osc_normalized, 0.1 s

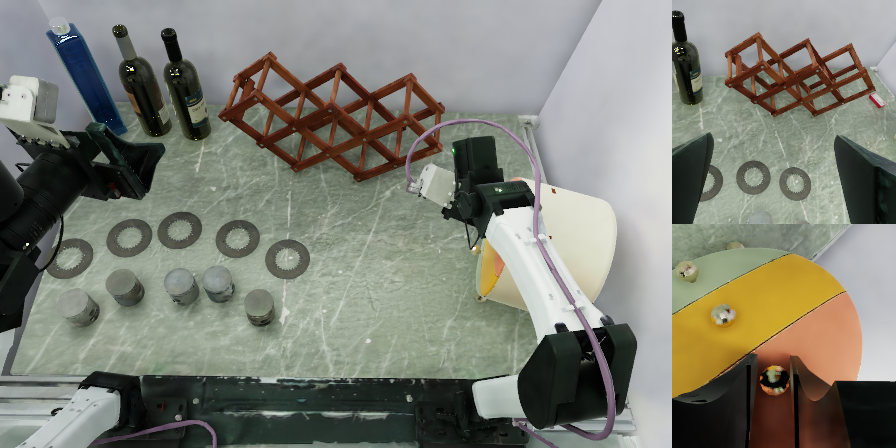R 336 -345 207, 54 -30 -79, 72 -32 62, 20. L 260 228 458, 94 -33 -6, -31 -92 23, 87. Camera -150 -23 944, 52 -3 -85, 0 -100 4

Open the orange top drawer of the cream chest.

[-0.003, -0.001, 0.000, 0.000, 0.000, 0.000, 1.00, 0.000, 0.000, 0.000, 0.000, 0.000, 0.000, -1.00]
